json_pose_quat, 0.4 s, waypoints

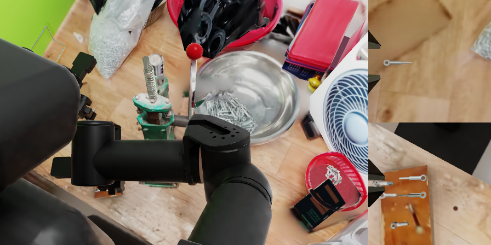R 198 63 46, 1 -1 -100, 89 46 0, 9. L 330 266 37, 13 1 -99, 8 -100 0, 36. Camera 58 -206 947, 38 20 -90, 46 -89 0
{"right": {"position": [0.198, 0.063, 0.046], "rotation": [0.005, 0.520, 0.854, 0.000], "gripper": 0.009}, "left": {"position": [0.330, 0.266, 0.037], "rotation": [0.002, -0.997, -0.040, -0.066], "gripper": 0.036}}

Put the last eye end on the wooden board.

{"right": {"position": [0.195, 0.061, 0.045], "rotation": [0.003, 0.520, 0.854, -0.003], "gripper": 0.000}}
